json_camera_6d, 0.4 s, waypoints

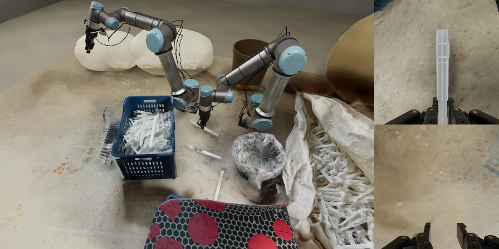R -707 -529 1433, -47 71 53, 47 70 -53, 42. L 111 14 1383, 0 69 73, 62 -57 54, 15. Camera 1066, 0 -69 -72
{"right": {"position": [-0.707, -0.529, 1.433], "rotation": [0.747, -0.004, 0.665, 0.475, 0.703, -0.529], "gripper": 0.042}, "left": {"position": [0.111, 0.014, 1.383], "rotation": [-0.788, -0.445, 0.425, 0.615, -0.572, 0.542], "gripper": 0.015}}

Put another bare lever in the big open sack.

{"right": {"position": [-0.707, -0.529, 1.433], "rotation": [0.747, -0.005, 0.665, 0.475, 0.703, -0.529], "gripper": 0.042}, "left": {"position": [0.088, 0.054, 1.267], "rotation": [-0.964, -0.188, 0.186, 0.265, -0.694, 0.670], "gripper": 0.000}}
